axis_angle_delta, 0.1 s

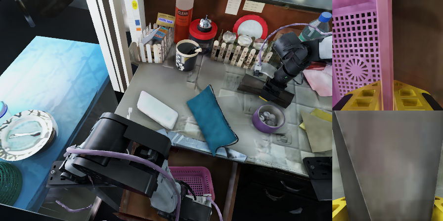R 307 -251 23, 11 20 -97, 85 -53 -2, 63. L -73 91 -109, 20 -25 -95, -98 2 -21, 9. Camera -190 165 651, 54 -3 -84, -3 -100 2

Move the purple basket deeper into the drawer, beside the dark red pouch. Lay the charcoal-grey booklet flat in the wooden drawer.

right position: -0.3 -0.3 -0.3; rotation: 0.13 0.32 -0.94 0.8; gripper: 2.2
left position: 0.0 -0.3 0.3; rotation: -0.02 -0.32 0.95 1.6; gripper: 0.0
